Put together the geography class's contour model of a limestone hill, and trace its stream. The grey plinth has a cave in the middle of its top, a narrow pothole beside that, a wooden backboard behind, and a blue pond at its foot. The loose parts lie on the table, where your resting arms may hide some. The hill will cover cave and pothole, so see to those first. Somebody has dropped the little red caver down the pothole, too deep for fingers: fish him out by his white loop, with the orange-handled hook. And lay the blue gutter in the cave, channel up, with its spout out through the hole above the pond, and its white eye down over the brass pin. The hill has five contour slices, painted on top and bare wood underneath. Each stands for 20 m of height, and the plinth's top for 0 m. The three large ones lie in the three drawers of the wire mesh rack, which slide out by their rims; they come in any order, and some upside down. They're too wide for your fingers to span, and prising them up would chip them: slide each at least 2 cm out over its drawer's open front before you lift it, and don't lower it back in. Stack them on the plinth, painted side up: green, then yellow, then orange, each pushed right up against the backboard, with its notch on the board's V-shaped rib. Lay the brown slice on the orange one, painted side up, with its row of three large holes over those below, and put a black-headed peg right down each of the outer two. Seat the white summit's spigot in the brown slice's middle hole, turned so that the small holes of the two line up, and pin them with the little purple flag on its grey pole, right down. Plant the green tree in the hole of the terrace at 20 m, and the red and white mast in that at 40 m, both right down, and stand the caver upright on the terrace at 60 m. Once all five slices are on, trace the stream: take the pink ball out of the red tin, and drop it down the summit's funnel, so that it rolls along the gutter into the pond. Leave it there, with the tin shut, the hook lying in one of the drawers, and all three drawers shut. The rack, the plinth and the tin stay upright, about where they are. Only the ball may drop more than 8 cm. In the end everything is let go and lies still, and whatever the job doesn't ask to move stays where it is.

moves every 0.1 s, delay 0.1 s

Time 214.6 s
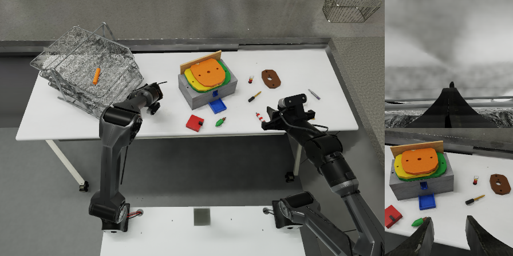C561 R566655356477548585596499527032 L432716405438570535450498414000

L496499504
L503498500
L509498497
L514498494
L516498491
L515499490
L509499491
L507499492
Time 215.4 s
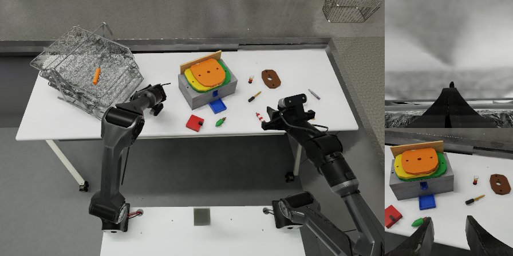C561 R566655356477548585596499527032 L436716405439570536449500414000

L507499491
L508498491
L509499490
L509499490
L506500491
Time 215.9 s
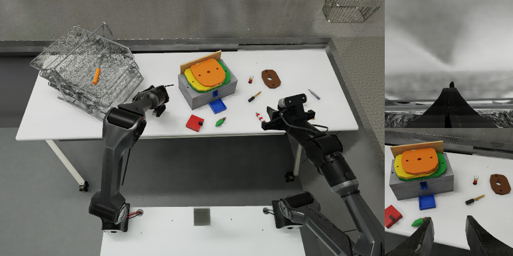C561 R566655356477548585596499527032 L439716403439570537448500414000

L504499493
L502500494
L501500494
L501500494
L501500494
L501500495
L501500496
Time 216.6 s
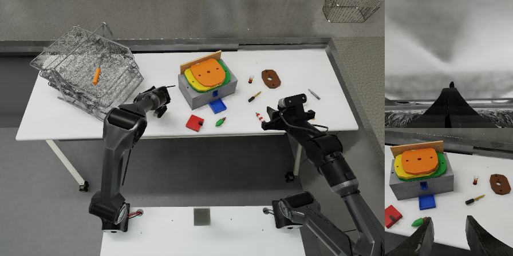C561 R566655356477548585596499527032 L440716402439570536449500414000

L501500498
hold
hold
hold
hold
R506507512495503498512 L501495495503497495500
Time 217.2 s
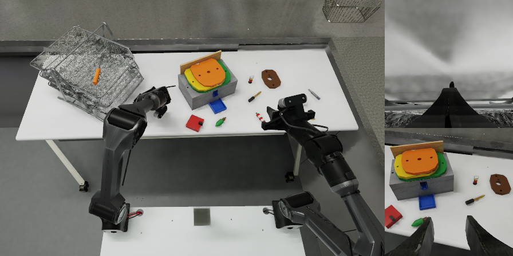C561 R566655356477548585596499527032 L440716401439570536449499414000

R511515524490505497512 L502489490506493491500
R514517529488506496506 L503487489507492489500
R515518530488506496514 L505488490508492488500
R516520531487505496513 L505489491507493487500
R517518532487505497506 L506489490508493487500
